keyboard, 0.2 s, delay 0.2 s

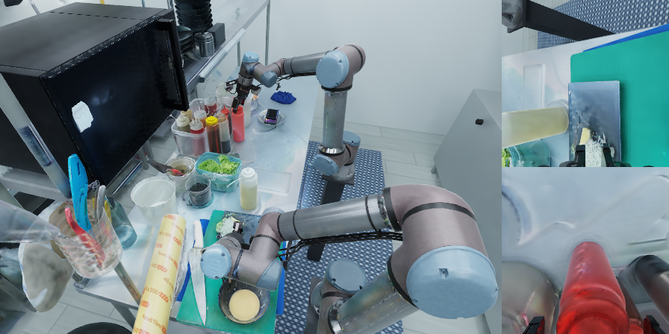R -71 808 1359, -24 96 11, -42 0 -91, 87. L -37 835 550, 15 70 69, -14 71 -69, 16. Camera 1023, 0 68 74, 100 0 0

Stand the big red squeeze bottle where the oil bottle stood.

R> r1 x40
